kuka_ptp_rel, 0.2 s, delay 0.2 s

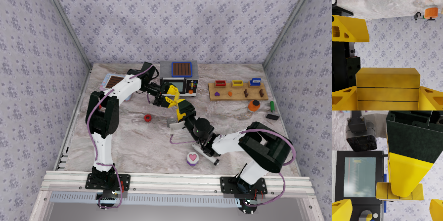R joints 52 92 27 65 21 -90, 305 -15 179, 86 51 0, 0 1 100, 74. L joints -21 117 94 -49 73 -108, 342 3 190, -26 -92 -29, 96 -28 1, 50. Camera -167 13 906, 53 4 -85, 3 -100 -2

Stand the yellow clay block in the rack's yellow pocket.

R: PTP_REL {A1 -0.11, A2 0.84, A3 1.10, A4 -0.14, A5 0.29, A6 -0.25}
R: GRIP(75.0)
L: GRIP(38.1)
